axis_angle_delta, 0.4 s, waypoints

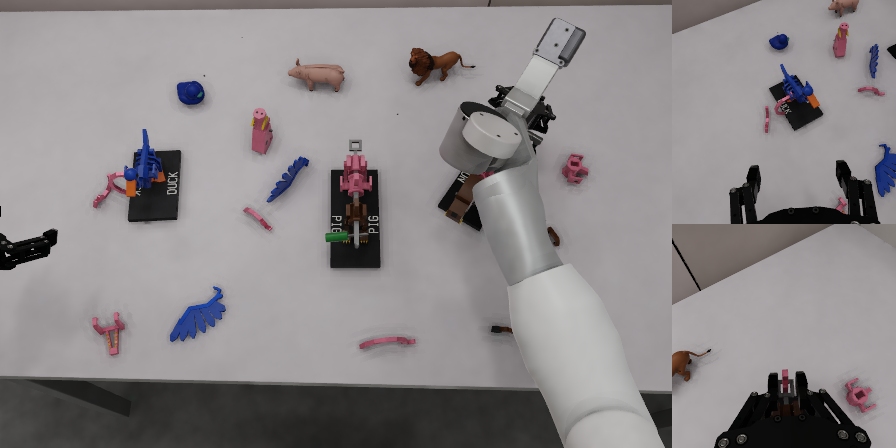R 668 -292 125, 68 -49 -55, -59 -81 -1, 17. L 451 360 209, 66 -30 -69, -42 -91 0, 72. Camera 156 -5 848, 41 0 -91, -3 -100 -1

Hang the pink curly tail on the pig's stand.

right position: 1.2 -0.7 -1.0; rotation: 0.06 0.98 0.20 0.1; gripper: 1.6
left position: 0.0 0.0 0.0; rotation: 0.97 0.06 -0.25 0.1
